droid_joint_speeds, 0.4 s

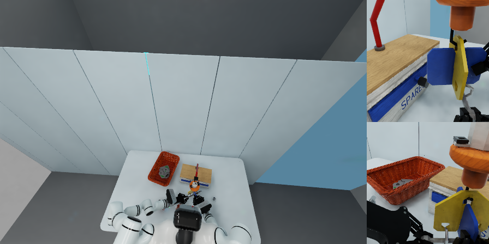R joints -43 118 -135 -110 -157 -14 -214, 276 -82 148, 76 37 -53, 44 -90 0, 5. L joints -19 -95 157 84 -42 6 9, 272 -18 101, 36 -77 -52, -90 -43 1, 10. Camera -67 14 1340, 68 2 -73, 5 -100 2

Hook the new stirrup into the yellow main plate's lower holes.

[0.01, 0.00, 0.00, 0.03, 0.00, 0.02, 0.00, 1.00, -0.15, 0.03, 0.10, -0.15, -0.05, 0.15, -0.11, 1.00]
